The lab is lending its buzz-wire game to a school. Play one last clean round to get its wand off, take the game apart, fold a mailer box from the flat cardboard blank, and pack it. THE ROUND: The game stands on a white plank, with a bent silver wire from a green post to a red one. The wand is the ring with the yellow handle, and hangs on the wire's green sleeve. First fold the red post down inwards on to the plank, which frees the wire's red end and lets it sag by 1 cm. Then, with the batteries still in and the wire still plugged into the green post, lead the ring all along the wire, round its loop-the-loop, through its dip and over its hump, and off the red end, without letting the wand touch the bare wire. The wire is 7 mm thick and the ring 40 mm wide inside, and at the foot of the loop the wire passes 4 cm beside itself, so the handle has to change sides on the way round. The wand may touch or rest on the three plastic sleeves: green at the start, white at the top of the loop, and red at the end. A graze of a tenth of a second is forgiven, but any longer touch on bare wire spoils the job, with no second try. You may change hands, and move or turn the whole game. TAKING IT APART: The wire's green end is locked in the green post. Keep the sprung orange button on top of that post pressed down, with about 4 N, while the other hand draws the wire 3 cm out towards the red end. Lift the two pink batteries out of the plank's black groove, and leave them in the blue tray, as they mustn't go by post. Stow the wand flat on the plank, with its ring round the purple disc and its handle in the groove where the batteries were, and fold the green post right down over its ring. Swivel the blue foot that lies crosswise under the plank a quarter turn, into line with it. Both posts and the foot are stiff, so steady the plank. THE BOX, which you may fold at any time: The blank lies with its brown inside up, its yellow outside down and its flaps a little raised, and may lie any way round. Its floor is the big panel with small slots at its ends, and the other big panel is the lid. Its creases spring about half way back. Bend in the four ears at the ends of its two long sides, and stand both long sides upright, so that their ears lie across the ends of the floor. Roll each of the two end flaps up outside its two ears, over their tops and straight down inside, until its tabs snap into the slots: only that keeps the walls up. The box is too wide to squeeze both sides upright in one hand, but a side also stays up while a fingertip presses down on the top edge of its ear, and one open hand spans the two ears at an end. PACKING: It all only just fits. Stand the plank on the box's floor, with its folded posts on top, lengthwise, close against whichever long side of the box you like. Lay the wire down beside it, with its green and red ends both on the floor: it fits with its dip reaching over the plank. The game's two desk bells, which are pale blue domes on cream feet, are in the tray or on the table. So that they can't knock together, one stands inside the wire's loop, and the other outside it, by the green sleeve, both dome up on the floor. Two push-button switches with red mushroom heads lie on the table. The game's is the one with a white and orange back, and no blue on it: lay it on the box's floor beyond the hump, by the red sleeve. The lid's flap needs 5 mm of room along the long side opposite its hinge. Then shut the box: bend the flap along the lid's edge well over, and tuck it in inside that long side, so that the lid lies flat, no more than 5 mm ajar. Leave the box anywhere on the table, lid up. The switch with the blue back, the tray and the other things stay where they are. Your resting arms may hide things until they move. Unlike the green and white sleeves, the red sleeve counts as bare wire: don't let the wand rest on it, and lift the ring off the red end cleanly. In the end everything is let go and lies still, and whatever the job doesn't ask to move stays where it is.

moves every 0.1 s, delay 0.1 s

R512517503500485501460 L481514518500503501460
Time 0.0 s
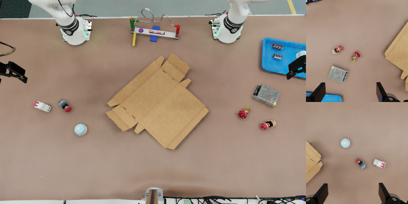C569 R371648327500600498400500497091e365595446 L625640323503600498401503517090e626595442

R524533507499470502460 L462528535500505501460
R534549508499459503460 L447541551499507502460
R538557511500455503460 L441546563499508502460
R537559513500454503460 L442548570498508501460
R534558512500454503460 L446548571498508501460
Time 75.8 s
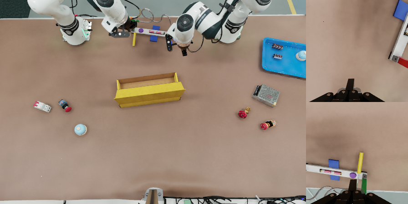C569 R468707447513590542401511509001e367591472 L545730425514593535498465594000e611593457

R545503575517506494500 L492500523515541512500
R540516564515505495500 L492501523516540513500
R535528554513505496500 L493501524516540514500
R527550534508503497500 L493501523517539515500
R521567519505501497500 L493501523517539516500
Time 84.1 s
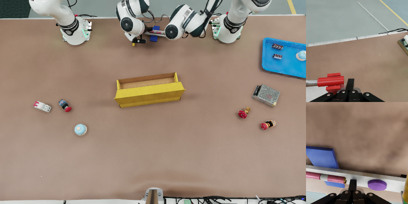C569 R488754482525578558403517519001e408606455 L545742472528569566595489471000e593599454

R494515499 L464500507
R494515498 L460503506497497501500
R494515498 L458507505497497502500
R494515498 L458509505497497502500
R494515498 L463510504497497502500
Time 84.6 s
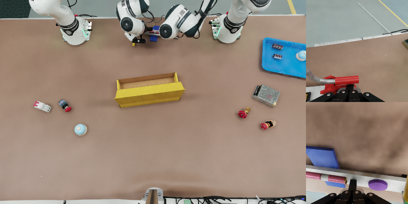C569 R488754482525578558403517519001e408606455 L539743473529569566595488470000e590601454

R494515497 L467511503497497502500
R494515497 L471512502498497502500
R494515497 L473513502498497502500
R494515497 L475514502498497502500
R494515497 L476515502498497502500
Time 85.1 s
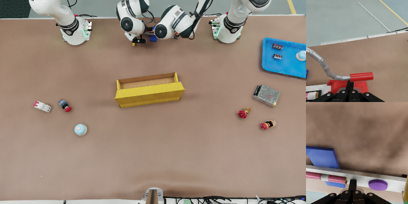C569 R488754482525578558403517519001e408606455 L534745474529569566595489470000e586603453

R494515497 L478516502498497502500
R494515497 L479517502497497502500
R494515497 L481518502497497502500
R494515497 L482519502497497502500e489510490
R494515497 L483520502497497502500e489511489
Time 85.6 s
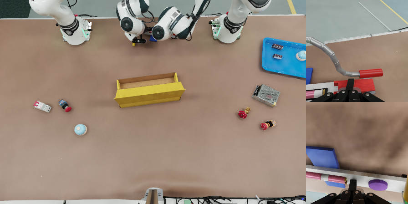C569 R488754482525578558403517519001e408606455 L530747474529569566595490470000e583605452

R494515497 L484520501497497502500
R494515497 L489518499497497500500
R494515497 L492518499497498500500
R494515497 L493518498497498500500
R494515497 L493518498497498500500
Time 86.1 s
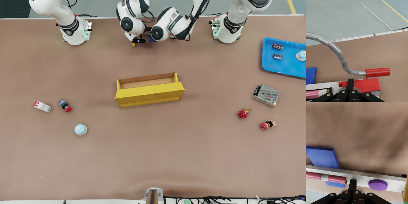C569 R488754482525578558403517519001e406605455 L529747475528569567595490470000e583606450

R494515497 L493518498497498500500
R494515497 L493518498497498500500
R494515497 L493518498497498500500
R494515497 L493518498497498500500
R494515497 L493518498497498500500
R494515497 L493518498497498500500
R492492491 L495506492496498499500
R490469485 L497495487496498499500
R485451471 L492479473496498499500
R479433460 L488464460496499499500
R471424453500500503500 L485455450497500498500
R462423450500500504500 L482451445497500498500
R451434447498506507500 L474456450498499499540
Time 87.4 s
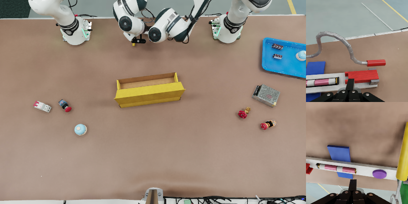C569 R487738469525577559403517519001e396599457 L522738464526569568596491472000e584606448

R443446444496511510500 L467463457499499500540
R434460441493516512500 L476477472499499499540
R429469439492518514500 L487491483498500498537
R426473438492520515500 L495502491499500496525
R426475438492521515500 L500505495500499495512
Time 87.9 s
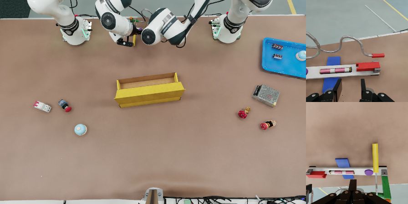C569 R471724445527583548407509535001e377593464 L513727454523568569596494474049e584607445

R427475438492521514500 L481504488502498497500
R428475438492521514500 L460501479504497498500
R429475438492522514500 L441503475507495500500
R430474437492522515500 L430508475509494500500
R430475438492522515500 L426517483510494500500
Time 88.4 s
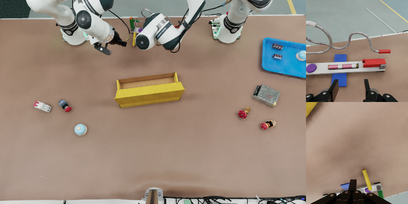C569 R453718421526591534417503556001e367591471 L504728450522565572597495475050e578613441

R430476438492522515500 L425524490511494500500e459573462
R432478437493523515500 L425530499511494500500e460579467
R433481436494523516500 L424533504511494501500
R434480435494523516500 L427534504510494502500
R434479435494523516500 L429535503509494502500
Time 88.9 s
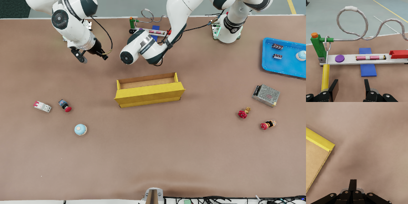C569 R429711393518597517437498578001e364591474 L478739449517557581598499480050e563638432

R435479434494523515500 L448523501506495501500
R435480432494523515500 L465512499504496500500
R436481433493522515500 L479501497502496500500
R437481434493521514500 L487492496501496500500
R454486455496516511500 L491488497501497500500
